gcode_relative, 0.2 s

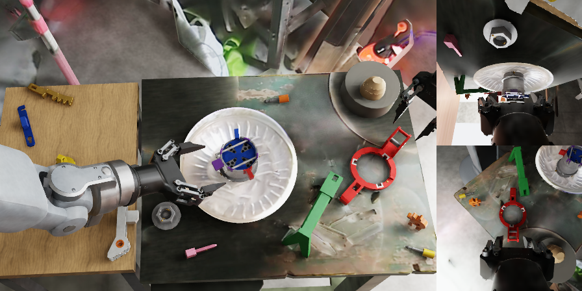R 581 -257 77, -22 22 -95, 64 77 3, 48. L 477 103 72, 46 -73 -50, 85 53 0, 81. Camera 92 60 959, 43 4 -90, 8 -100 0

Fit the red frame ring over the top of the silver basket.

T1 G91 G1 X0.0 Y0.0 Z0.0 A0.0 B0.0 C0.0 S47.0
T2 G91 G1 X2.8 Y-4.3 Z-3.5 A0.0 B-0.4 C-0.4 S81.3
